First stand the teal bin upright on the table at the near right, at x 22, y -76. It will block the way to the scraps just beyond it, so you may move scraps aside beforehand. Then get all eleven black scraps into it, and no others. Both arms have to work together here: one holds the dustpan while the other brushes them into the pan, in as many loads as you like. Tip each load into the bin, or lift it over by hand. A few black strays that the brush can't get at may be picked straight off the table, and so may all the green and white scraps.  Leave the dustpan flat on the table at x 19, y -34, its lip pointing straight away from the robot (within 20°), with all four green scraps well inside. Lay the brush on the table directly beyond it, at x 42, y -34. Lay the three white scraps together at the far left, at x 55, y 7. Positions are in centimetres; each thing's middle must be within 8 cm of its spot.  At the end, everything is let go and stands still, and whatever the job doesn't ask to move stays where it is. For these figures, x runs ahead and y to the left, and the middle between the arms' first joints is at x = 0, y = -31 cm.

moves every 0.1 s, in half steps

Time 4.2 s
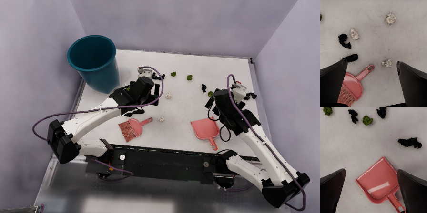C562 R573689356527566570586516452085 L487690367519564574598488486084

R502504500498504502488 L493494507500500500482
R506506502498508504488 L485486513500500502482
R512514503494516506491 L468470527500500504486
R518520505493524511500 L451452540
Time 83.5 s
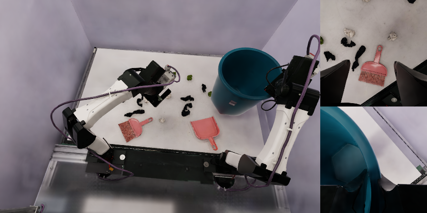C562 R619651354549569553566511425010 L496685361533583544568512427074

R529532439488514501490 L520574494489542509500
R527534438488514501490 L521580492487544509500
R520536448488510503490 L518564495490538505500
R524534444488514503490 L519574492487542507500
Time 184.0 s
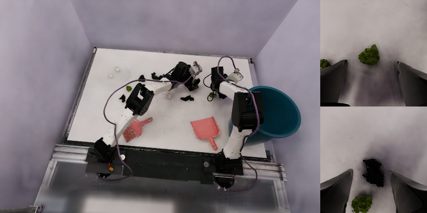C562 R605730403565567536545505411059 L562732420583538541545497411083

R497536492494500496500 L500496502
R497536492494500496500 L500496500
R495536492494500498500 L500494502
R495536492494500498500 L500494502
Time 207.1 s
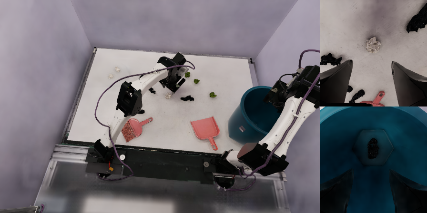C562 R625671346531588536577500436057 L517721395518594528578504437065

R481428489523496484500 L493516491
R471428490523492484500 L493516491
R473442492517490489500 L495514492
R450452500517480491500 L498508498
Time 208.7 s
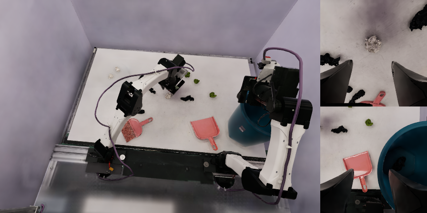C562 R583654349504572569600503491057 L516724394516595526577504437065

R435518511500470498500 L500496500
R439536509498472498500 L502496500
R445552508494476498500 L500496500
R456552508494482498500 L500494500
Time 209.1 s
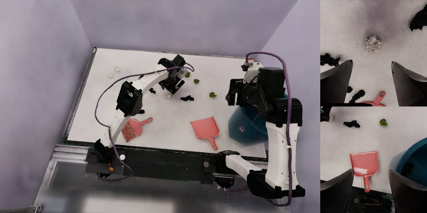C562 R572658349493573567600502509057 L516724394516595526577504437065

R462564507490486499500 L500494502
R476572506490492497500 L500494500
R474592502486490497500 L500494502
R474598500484490497500 L500494502
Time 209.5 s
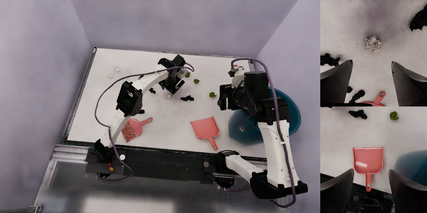C562 R567669348488578561598501517057 L516724394516595526577504437065

R478590502488492497500 L500494502
R480578504490494497500 L502494500
R482566503492494499500 L502494500
R488546505 L502494500
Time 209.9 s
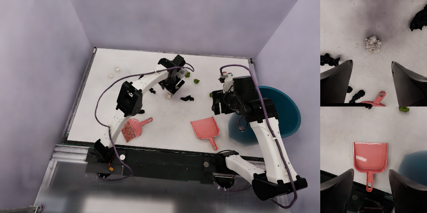C562 R564681347487582555598501522057 L516724394516595526577504437065

R492542503496500498500 L500494502
R492538501496500498500 L500494502
R492540499 L500494502
R496538496494500498500 L500494500
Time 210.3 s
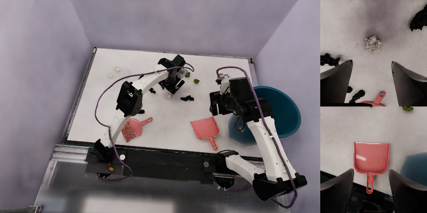C562 R563684348486583554597501524057 L516724394516595526577504437065

R498536496 L500494500
R498534496494500498500 L500494500
R496534496 L502494500
R496532494 L500494500
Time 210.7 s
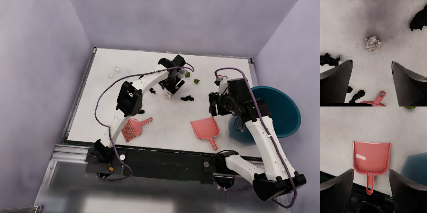C562 R562687348486584553597501524057 L516724394516595526577504437065

R496530494 L500494500
R498526494 L500494502
R500522496 L500494500
R500518496 L500494502
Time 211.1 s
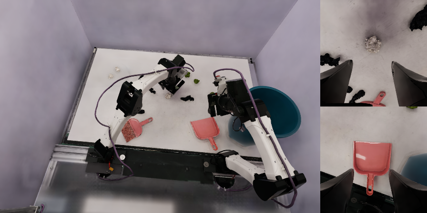C562 R562688348486584552597501525057 L516724394516595526577504437065

R500518494 L502494500
R502520494 L500494500
R502520494 L500494500
R502520494 L500494502
R501520492 L500494500
R501520492 L500494500
R501520492 L502494500
R501520492 L500494500
R501520492 L500494500
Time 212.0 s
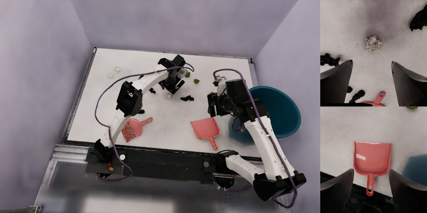C562 R562689347486584552597501525057 L516724394516595526577504437065

R502516494 L500494502
R502508498 L500494500
L500494500
L502494500
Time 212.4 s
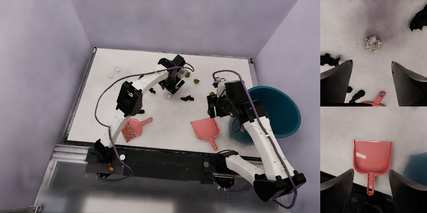C562 R562690347487585551597501524057 L516724394516595526577504437065

L500494500
L502496502504498498494
L502498504506498496494
L504504506509498491495
L511504513515498487500
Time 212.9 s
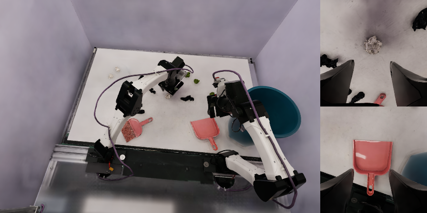C562 R562690347487585551597501524057 L515727393516595526577504437060

L516506519520500480500
L522506526524500478500
L522500526520498480500
L526498528519500484500
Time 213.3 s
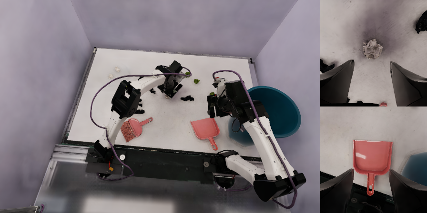C562 R562690347487585551597501524057 L515731393521593532577504437060

L524496526515500487500
L518502519511498489500
L511502513509498491500
L511500511507498493500
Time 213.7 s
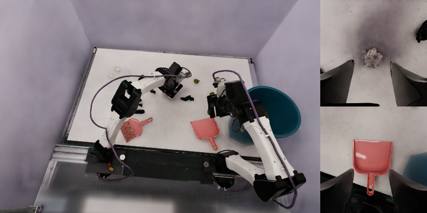C562 R562690347487585551597501524057 L516734395523591534577504437060

L509498511507500493500
L509494511507498493500
L507494509506498494500
L507492507504498496500
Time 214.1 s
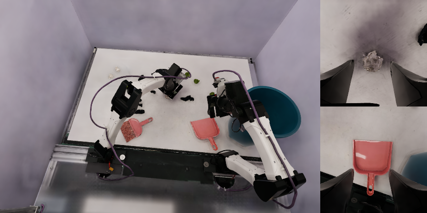C562 R562690347487585551597501524057 L517735395524590535577504437060

L507486507506498496500
L507486507504500496500
L507486507504500496500
L504486506
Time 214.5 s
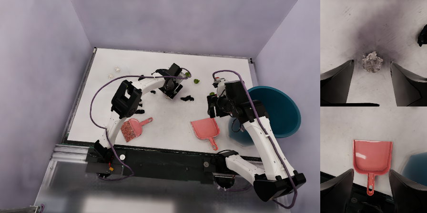C562 R562690347487585551597501524057 L517735396525590536577504437060

L506486506
L506486506
L506486506
L504486506
L504486506
L504486506
L504486506
L504486506
L504488506
L504490504
L504494504
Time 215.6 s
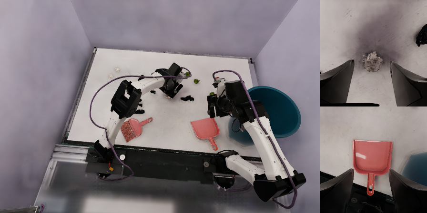C562 R562690347487585551597501524057 L517734396525589537578504437060

L502496502
L502496504
L502496502
L502496502
L502496502
L502496502
L502496502
L502496502
L502496502
L502496502
L502496502502498498494
L502496502502498500494
L502496502502498500488
L500498500500500500488
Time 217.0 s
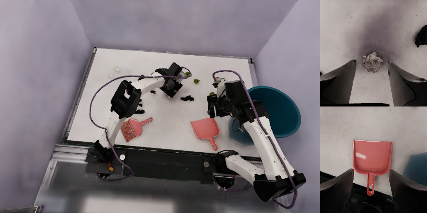C562 R562690347487585551597501524057 L518734396526589537578504437049

L498500500500498500488
L498500500500498500488
L500500500500500500488
L500500500500500500488
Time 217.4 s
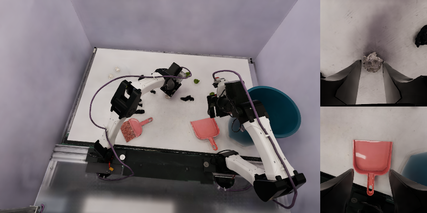C562 R562690347487585551597501524057 L518734396526589537578504437032

L500500500500500500491
L500500500500498500494
hold
hold
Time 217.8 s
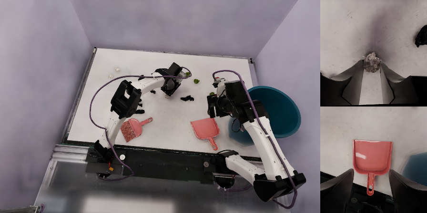C562 R562690347487585551597501524057 L518734396526589537578504437025

hold
L498500500500498500495
L498500500500498500495
L498500500500500500495
L500500500500500500495
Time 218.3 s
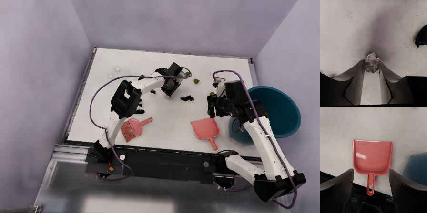C562 R562690347487585551597501524057 L518734396526589537578504437022

L500500500500500500495
L500500500500500500495
L498500500500498500508
hold
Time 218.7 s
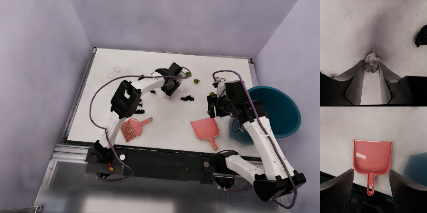C562 R562690347487585551597501524057 L518734396526589537578504437022

hold
hold
R494502502498494498525 L500492500
R486504503498490498525 L500484500
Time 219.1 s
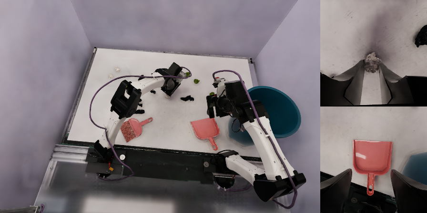C562 R562691347487585551597501524072 L518733397526589537578504437022

R469510511498480494519 L496460500
R449516516497468492500 L492438503
R434520525497458488500 L473420512500494500500
R428520532499452488500 L457412517502492500500
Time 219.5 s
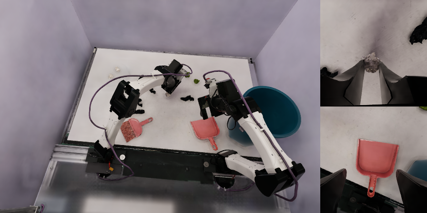C562 R555695347483588545593499536082 L518726397527588539578504437022

R444510529501460490500 L453434514500492500500
R446500530505462492500 L432456524498488502500
R444492531508462495500 L418478531498486504500
R436490531508458495500 L410488533498486504500
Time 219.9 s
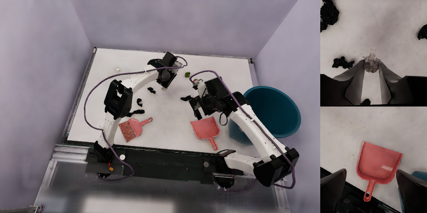C562 R548699349481590540586495551082 L510717402526587543582504443022

R434496531506458496500 L402496534498486504500
R434498529504458496500 L400502534498486502500
R434496527504458496500 L405508538500486502500
R448492522504466498500 L432510530500492500500
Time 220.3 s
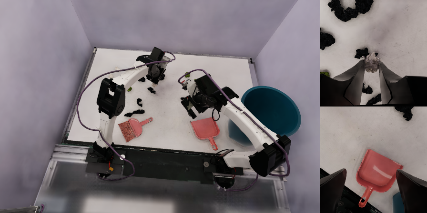C562 R541702351479591536577493563082 L496716407521587545587504451022

R448492522504464498500 L436508533502492500500
R446494522504464498500 L435506535504492500500
R438496523502460496500 L425504538504490498500
R445496518502464498500 L434504533504492498500
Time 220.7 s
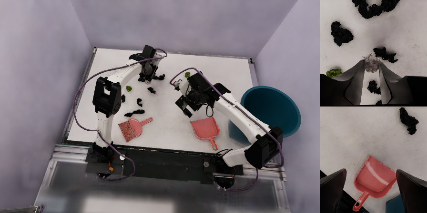C562 R534703354477592532566491575082 L484717413517586548591505459022

R447498516502464498500 L433502536504492498500
R447498516502464498500 L435504537504492496500
R437498521502460496500 L429506538504492496500
R445498516500466498500 L438508533502494496500
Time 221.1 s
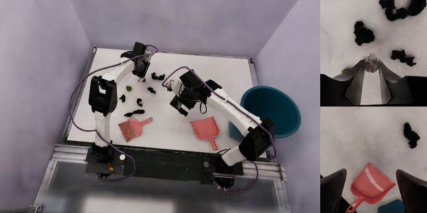C562 R527705356475593528555489583082 L473716419514585551594505466022

R447502514498464496500 L434508533502492498500
R451502510498464496500 L435508535502492498500
R441502513498460494500 L429508540504492496500
R450504506498464496500 L439508537504494496500
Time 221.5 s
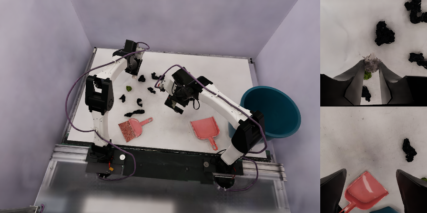C562 R520707359474593525543488590082 L461716423510584554596505473021

R452506504496464494500 L435508541504492496500
R454506502494462494500 L437510543504492496500
R446504508495460492500 L432512550504492496500
R454506502496464494500 L444516547502494496500
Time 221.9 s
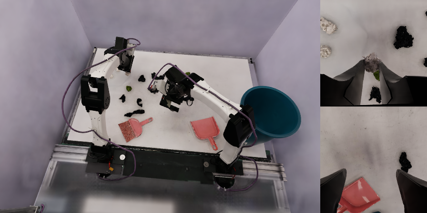C562 R514709361474594520530488595082 L450713428507581558598505481021

R454510500493462493500 L438530547500494498500
R452510498491460493500 L437544545498494498500
R444508504491458493500 L433552545496494496500
R438514503491454491500 L431562546498494496500
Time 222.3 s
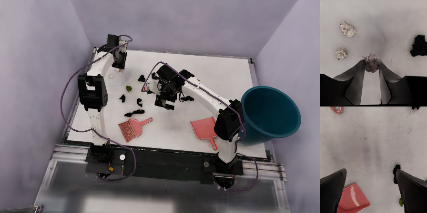C562 R507711364475595516515488598082 L440713434504580559599505487021

R446518498491454489500 L437566543
R452514496491456489500 L453570536498500496500
R467510489491464491500 L474562530
R475506486489468493500 L486560527
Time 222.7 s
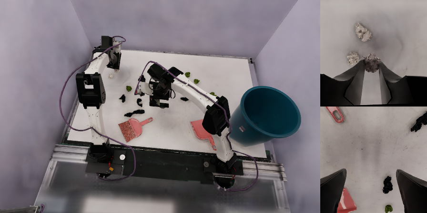C562 R500714366477597511499488599082 L432719437502581559599504491021

R479504486489472493500 L492556525498506498500
R477504488490474495500 L494556523
R479508486490476495500 L491558519
R484510479490478495500 L489560517
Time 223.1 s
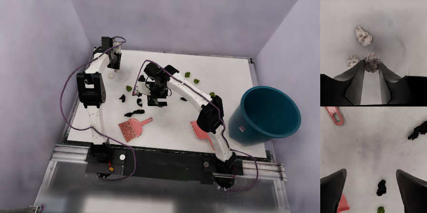C562 R497715367478597508490489599082 L432721439502579561599505490021

R488506479490480495500 L491560513496504496500
R488504481492482497500 L493564509494504496500
R487502483492484497500 L494568504492504497500
R489504483492484497500 L496570502492504497500
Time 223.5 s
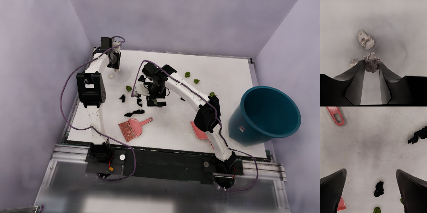C562 R496715367479598507486490598082 L431721441502578562599505491021

R491504483492486499500 L496570498490504497500
R494504480490488499500 L496568496490504497500
R496502478490490499500 L496562496490504497500
R496502480492492499500 L496560496490504499500
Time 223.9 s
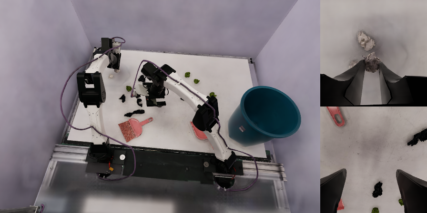C562 R495715367479598506484490598082 L431722441502578562599505491021

R497502482492492499500 L498560496490504499500
R497502482492492499500 L498560496490504499500
R497502482492492499500 L498560496490504499500
R495502482492492499500 L498560496490504497500
R495502482492492501500 L496558496490504497500
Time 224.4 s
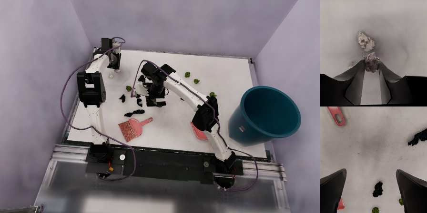C562 R496715367480598506484491598082 L431724441503578562599504490021

R495502482492492501500 L498554494490504497500
R497502482492492501500 L496544494490504499500
R497502482492492501500 L498536496492502499500
R497502482492492499500 L498536496492502499500
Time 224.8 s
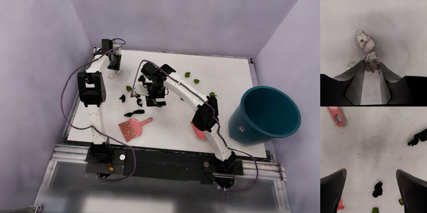C562 R495715367480598506484491598082 L431725441503579561599504490021

R497502482492492499500 L498536496492502499500
R497502482494492500500 L498536496492502499500
R495502482494492500500 L498536496492502499500
R497502482494492500500 L498534496492502499500
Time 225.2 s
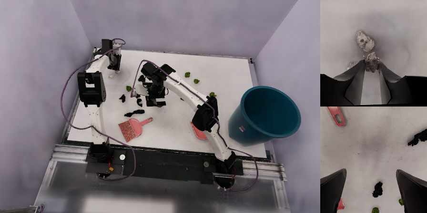C562 R495715367480598506484491598082 L431726441503579561599504490021

R497502482494492500500 L498534496492502499500
R497502482494492500500 L498530496494502498500
R497502482492492499500 L498520498
R497502482492492499500 L498514498
